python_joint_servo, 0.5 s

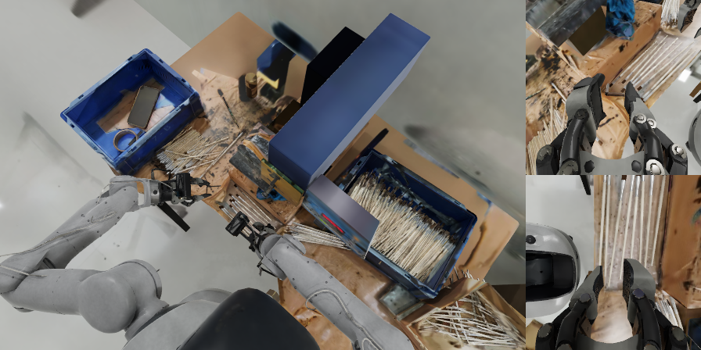R joints -3 -88 -18 -87 -19 -2 41, 318 193 67, 7 53 -85, 99 7 13, 23. L joints 140 -45 -124 -109 75 -36 23, 303 387 137, 76 -54 -36, -64 -71 -28, 22. Camera 180 28 1205, 25 23 -94, 69 -72 0
right.servo_j([-0.049, -1.539, -0.322, -1.523, -0.337, -0.029, 0.721])
right.gripper.move(0.023)
left.servo_j([2.449, -0.785, -2.161, -1.898, 1.300, -0.635, 0.410])
left.gripper.move(0.022)

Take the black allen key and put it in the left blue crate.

right.servo_j([-0.102, -1.712, -0.296, -1.304, -0.190, -0.015, 0.884])
right.gripper.move(0.024)
left.servo_j([2.532, -0.883, -2.330, -2.019, 0.927, -0.544, -0.026])
left.gripper.move(0.000)
